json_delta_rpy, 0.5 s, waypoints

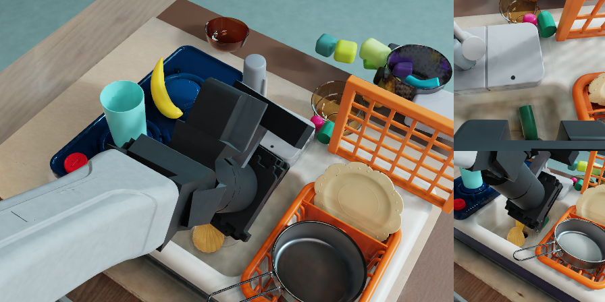R 271 4 0, 61 -7 -79, -10 -99 1, 13. Camera 17 -154 552, 48 34 -81, 58 -81 0

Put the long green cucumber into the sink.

{"arm": {"position": {"x": 2.5, "y": 3.0, "z": -1.3}, "rotation": {"roll": 0.5, "pitch": -1.2, "yaw": -0.3}, "grip": 0.35}}
